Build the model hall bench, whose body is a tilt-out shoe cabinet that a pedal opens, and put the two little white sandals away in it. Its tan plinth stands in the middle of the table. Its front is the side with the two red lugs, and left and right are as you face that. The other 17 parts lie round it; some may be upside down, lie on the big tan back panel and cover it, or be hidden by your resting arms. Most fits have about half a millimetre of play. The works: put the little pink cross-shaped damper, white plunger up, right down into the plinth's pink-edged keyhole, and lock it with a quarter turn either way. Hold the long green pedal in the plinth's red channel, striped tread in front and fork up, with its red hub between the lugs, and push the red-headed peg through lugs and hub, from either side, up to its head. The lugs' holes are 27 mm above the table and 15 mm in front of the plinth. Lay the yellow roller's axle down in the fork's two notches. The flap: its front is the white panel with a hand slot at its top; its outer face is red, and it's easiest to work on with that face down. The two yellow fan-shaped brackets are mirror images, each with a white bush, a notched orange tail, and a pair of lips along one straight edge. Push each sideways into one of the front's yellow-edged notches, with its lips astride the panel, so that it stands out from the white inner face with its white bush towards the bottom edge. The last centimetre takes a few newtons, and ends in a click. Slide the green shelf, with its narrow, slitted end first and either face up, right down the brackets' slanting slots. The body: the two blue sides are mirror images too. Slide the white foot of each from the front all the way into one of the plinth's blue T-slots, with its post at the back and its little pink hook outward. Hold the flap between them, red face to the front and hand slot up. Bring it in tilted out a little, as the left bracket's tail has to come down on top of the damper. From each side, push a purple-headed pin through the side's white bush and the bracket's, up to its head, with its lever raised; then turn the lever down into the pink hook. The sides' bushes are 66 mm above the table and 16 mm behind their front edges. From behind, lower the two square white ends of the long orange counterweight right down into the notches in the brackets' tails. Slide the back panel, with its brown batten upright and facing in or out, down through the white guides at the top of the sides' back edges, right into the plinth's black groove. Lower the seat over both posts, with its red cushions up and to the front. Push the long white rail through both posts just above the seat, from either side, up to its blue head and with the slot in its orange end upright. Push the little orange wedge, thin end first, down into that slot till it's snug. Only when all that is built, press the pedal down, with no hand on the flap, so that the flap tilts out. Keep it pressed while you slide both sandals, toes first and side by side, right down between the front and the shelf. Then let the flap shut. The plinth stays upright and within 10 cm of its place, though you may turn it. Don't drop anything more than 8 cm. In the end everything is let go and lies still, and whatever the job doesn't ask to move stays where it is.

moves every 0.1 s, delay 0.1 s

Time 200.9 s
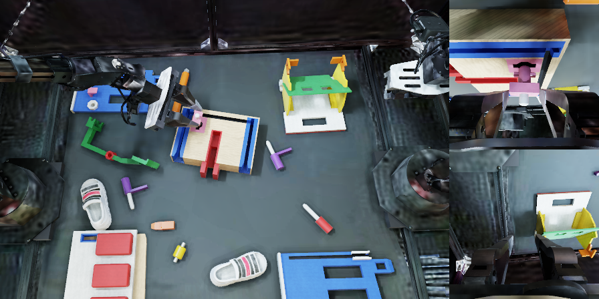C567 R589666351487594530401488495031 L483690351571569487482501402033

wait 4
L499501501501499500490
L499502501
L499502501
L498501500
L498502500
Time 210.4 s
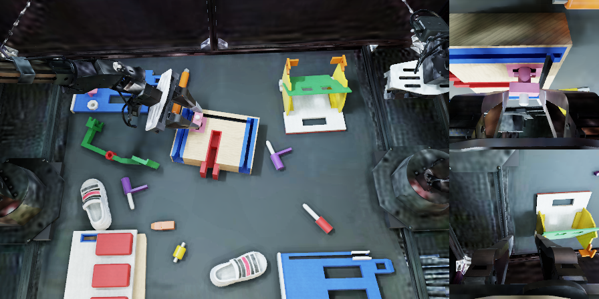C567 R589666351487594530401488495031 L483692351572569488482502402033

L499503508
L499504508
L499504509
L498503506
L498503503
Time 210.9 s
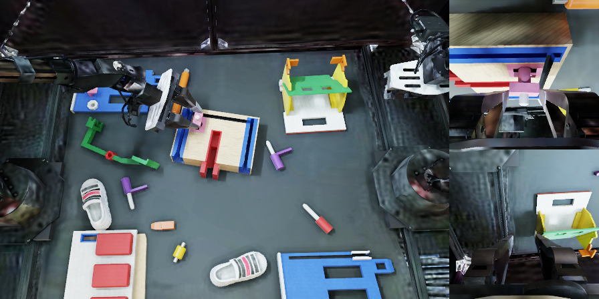C567 R589666351487594530401488495031 L483692351571569487481501402033

L497503502500499500490
L498503503
L497503504
L497503504
L497502504
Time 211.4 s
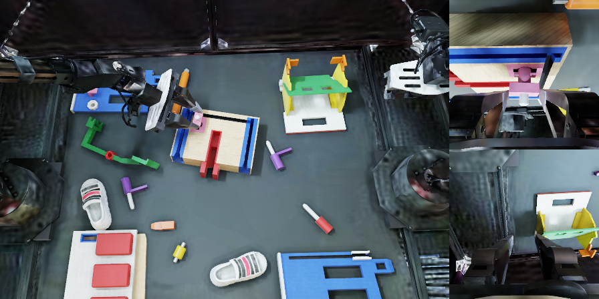C567 R589666351487594530401488495031 L483692351572569487482501402033

L497503503
L498503504
L497503504
L497502504
L497503504
L497503504
L498503504
L497503503
L497503504
L498503504
L497503503
L497503504
L498502504
L497503503
L497502504
L497502503
L498503504
L498503504
L497503503
L498503505
L498503504
L497502503
L497503504
L496505506499498501490
L494506509499498502490
L492505509
L491503510500498501490
L492503509
L492503510
L495504509
L499504508
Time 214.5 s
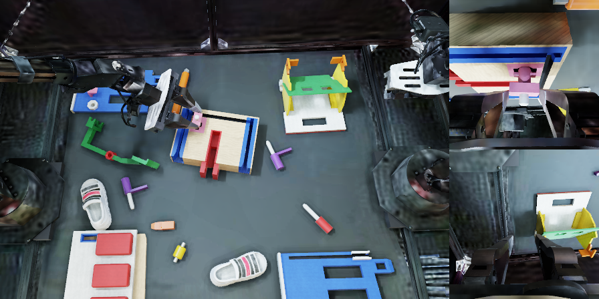C567 R589666351487594530401488495031 L482692351572569487481501402033

L500504509
L501504508
L502504508
L503504508
L500504507
L496503507
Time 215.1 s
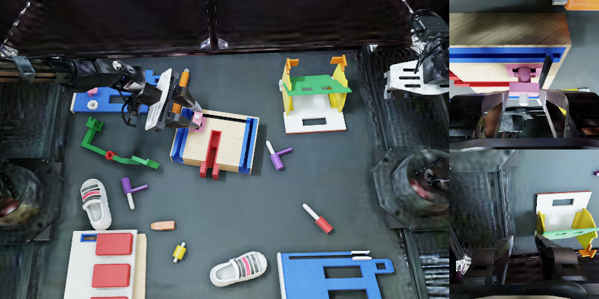C567 R589666351487594530401488495031 L482692351571569487482500402033

L496503508
L495503508
L495503508
L497503505
L498502504500499500490
L498502504
L497503505
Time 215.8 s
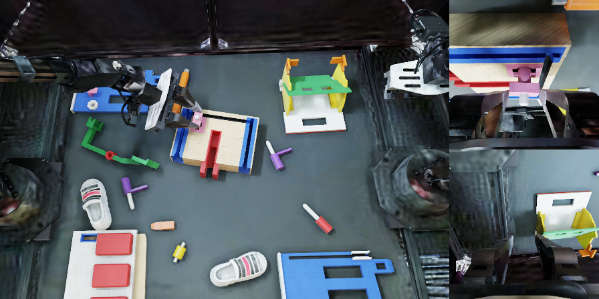C567 R589666351487594530401488495031 L482692351571569487482501402033

L498502505
L497502504
L498503505
L498503504
L498503505
L498503505
L497503504
L498503505
L498503505
L498503505
L498503505
L498503505
L498503504
L498502504
L498503504
L497503505
L498502504
L498503504
L498502504
L498502505
L498502504
L498502504
L498503504
L496504505
L495507507500498502490
L496504504
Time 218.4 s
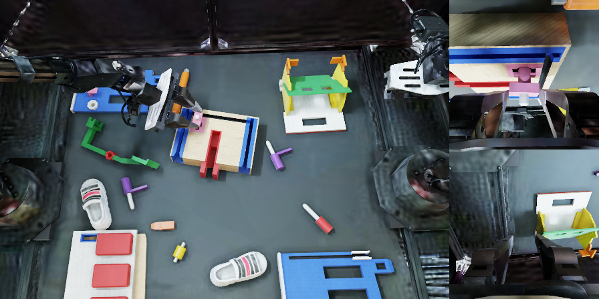C567 R589666351487594530401488495031 L482692351572569487481501402033

L497502500500499501490
L497502500
L496503500
L497503504
L498503508500499501490
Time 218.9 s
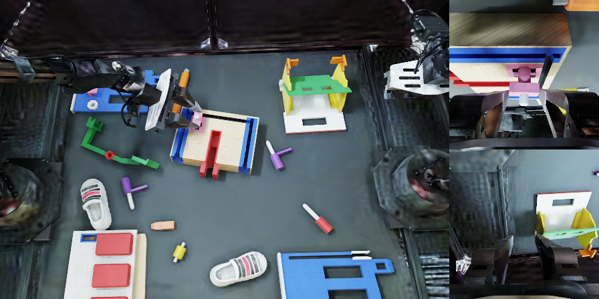C567 R589666351487594530401488495031 L482692351572569488483501401033

L498503508
L499503509
L499503510
L499503512
L498503508
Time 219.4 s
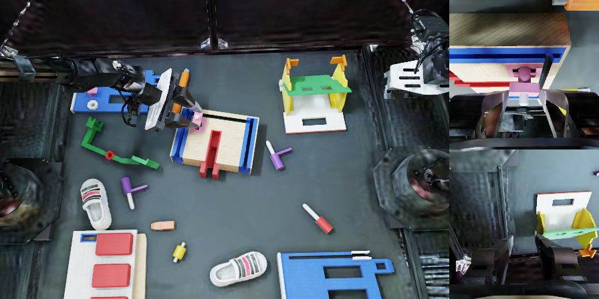C567 R589666351487594530401488495031 L482692351571569487482500402033

L497503505
L497502504
L497501504
L496502504
L497502503501500501490
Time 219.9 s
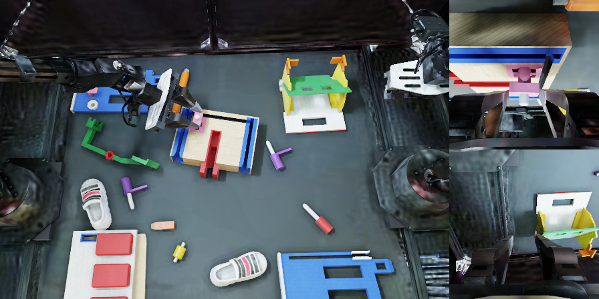C567 R589666351487594530401488495031 L483692351572569487482500402033

L498501503
L498501503
L499500503
L498501503
L498502503
L498501502
L498501503
L498501503
L499501503
L500502504
L501504505
L501504504502500501490
L502503505
L502502504
L500502502
L500502502
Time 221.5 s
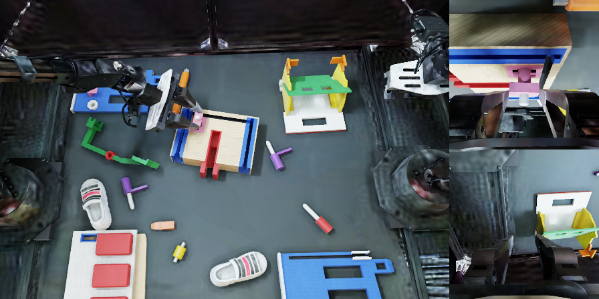C567 R589666351487594530401488495031 L483693351571569487482500402033

L500501502
L500502501
L500501502
L500501502
L500501502
L500501502
L500501502
L500501503
L500501502
L500501502
L500497505500499499490
L500494508
L501489505
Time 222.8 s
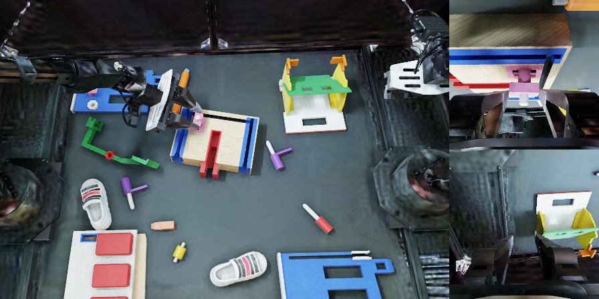C567 R589666351487594530401488495031 L483693351571569488482501402033

L502485503
L502484503
L502485502
L503489499
L503493496
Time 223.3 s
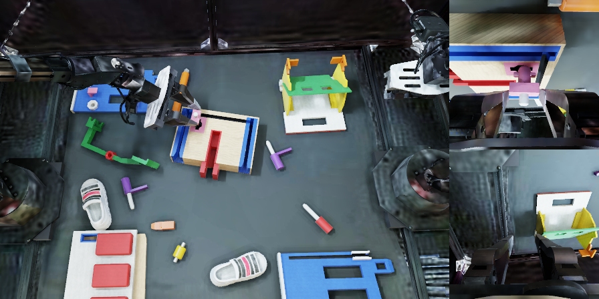C567 R589666351487594530401488495031 L482691352570570489483501401033

L504493495
L503494494
L503494494
L503495495
L503495494
L503495493
L502495494
L502495494
L502496494
L503495493
L503496493
L503495493
L503495493
L503495493
L502496493
L503495493
L502496494
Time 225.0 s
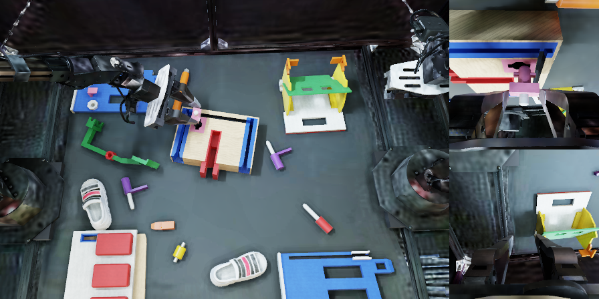C567 R589666351487594530401488495031 L482690353571570490484502401033

L502497494
L502497495
L502497495
L502498495
L502498494
L502498495
L502498495
L502497495
L504499494500503500490
L505502491499504500490
L504504491499503500490
L503506492498502501490
L502507491
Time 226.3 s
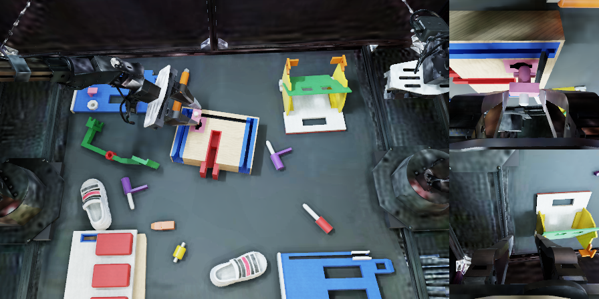C567 R589666351487594530401488495031 L482690352571570489483501401033

L502503495499501500490
L502499498500500500490
L502499497
L502500496
L502499495
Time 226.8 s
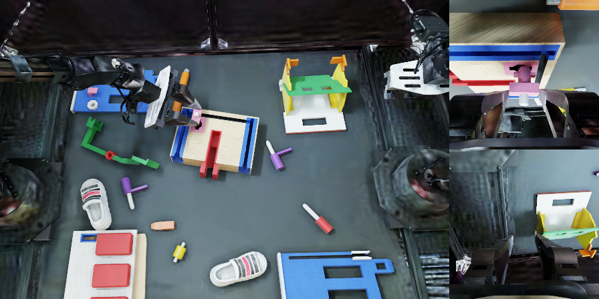C567 R589666351487594530401488495031 L482691352571570489483502401033

L503498495
L502499495
L503498495
L502499495
L502499495
L502499494
L502499495
L502499495
L502499494
L503499495
L502499495
L502499495
L503498495
L503498495
L502499495
L502499495
L502499495
L502499495
L502499494
L502499495
L503498496
L503498495
L503501493
L503503489498502500490
L504504489498502500490
L502505490498502501490
L502505491
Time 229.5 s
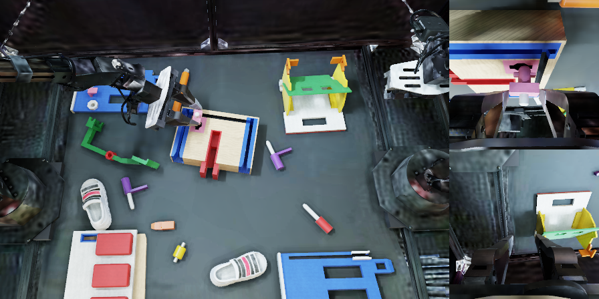C567 R589666351487594530401488495031 L483691352571570489484501401033

L501502495
L500500496499501500490
L501500496
L501499496
L502499496
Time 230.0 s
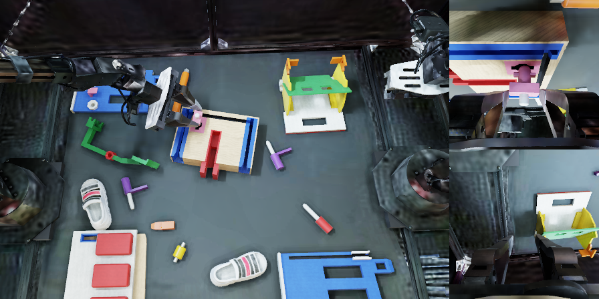C567 R589666351487594530401488495031 L482691351571570489483501401033

L502499496
L501499496
L501500496
L501499496
L501500496
L502500496
L501499496
L501500496
L501499496
L501500495
L501500496
L502499496
L501500496
L501499496
L502499496
L501500496
L501500496
L501500496
L501500496
L502499496
L501500497
L501500496
L501500497
L501504494
L502506491499502501490
L501507491
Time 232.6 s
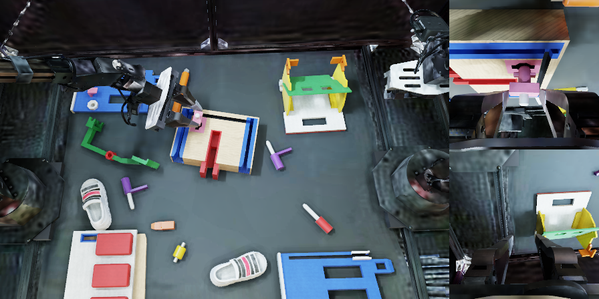C567 R589666351487594530401488495031 L483691351571569488483501401033

L500508493
L500509495
L499510498
L498510500
L498509498
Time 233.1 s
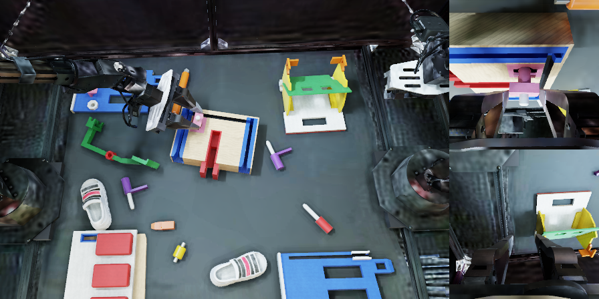C567 R589666351487594530401488495031 L483693351571570488482501402033

L498508497499500501490
L499504498
L500499499500500500490
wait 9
L500503499
L500506499499500501490
L500507499
L501507500
L504506499
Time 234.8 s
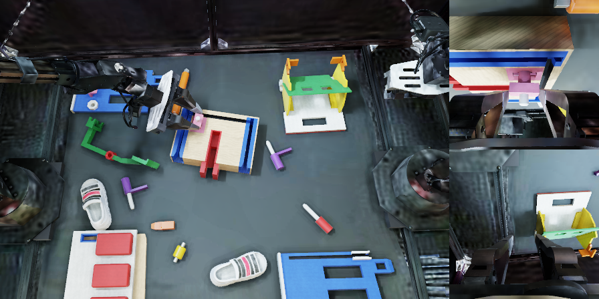C567 R589666351487594530401488495031 L483694351571570488482501402033

L506505497500501500490
L504503499
L502501501500500499490
hold
L501502500
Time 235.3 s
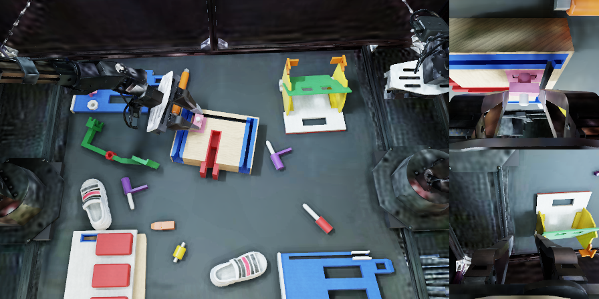C567 R589666351487594530401488495031 L483694351570570488482501402033

L502501500
L502501500
L502501500
L502501499
L502502500
L502501500
L502501499
L502501500
L502501500
L502501500
L502501501
L502501500
L502501500
L502500501
L502501500
L502501500
L502501500
hold
L502501500
L501502500
L502501501
L502501500
L502501500
L503502501
L504504502
L502507500
L500509499499500501490
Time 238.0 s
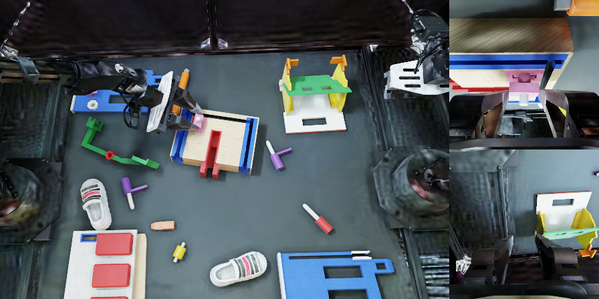C567 R589666351487594530401488495031 L483694351571570488482501402033

L499511498
L499511499
L499512498
L499512498
L500509498
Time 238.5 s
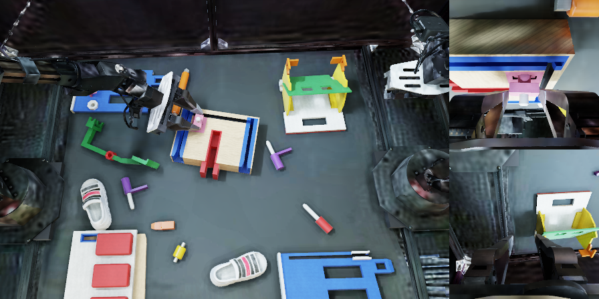C567 R589666351487594530401488495031 L483695351572569488483501402033

L501505500500500501490
L501505499
L501504499
L501504500
L501504500
L501504500
L500505499
L501504499
L501505500
L501504499
L501504499
L500504499
L500505500
L501504499
L500507499
L500509499
L499509500500501501490
L499509499
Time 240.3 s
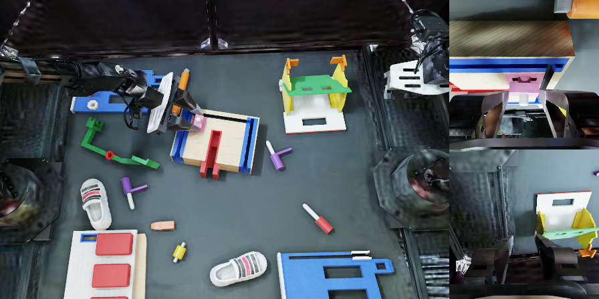C567 R589666351487594530401488495031 L483695351572569488482501402033

L498510499
L498507500
L499505500
L500502502
L499503502
